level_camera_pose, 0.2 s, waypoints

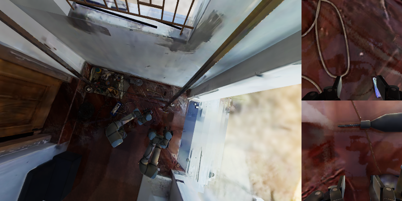R 207 1470 -281, 0 100 1, -25 1 -97, 52. L -62 1559 -7, -12 96 27, 90 0 43, 65. Camera 1670, 0 99 11, 100 0 0
R552868180500600501475501403052 L485890248488596527590500543065

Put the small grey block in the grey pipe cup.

R553867177500600499475500403052 L500893245484595528588500548065
